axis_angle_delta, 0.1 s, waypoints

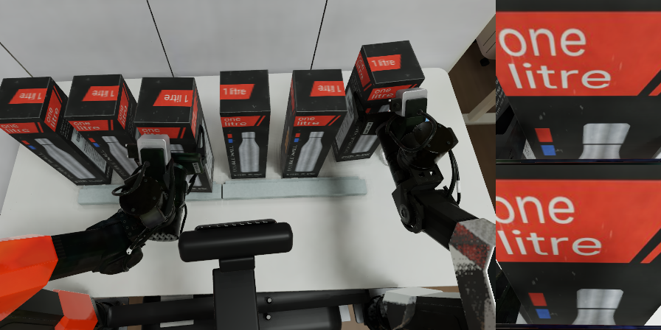R 386 -287 238, 99 10 -8, 10 -100 0, 88. L 303 102 266, 100 -4 -6, -4 -100 0, 88. Camera -2 -32 790, 41 1 -91, -2 -100 -2

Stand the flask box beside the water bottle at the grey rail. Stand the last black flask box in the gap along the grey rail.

right position: -2.9 1.2 -0.2; rotation: 0.08 -0.21 -0.97 4.2; gripper: 7.4
left position: 4.1 0.7 -0.6; rotation: 0.74 0.55 0.38 0.6; gripper: 7.4
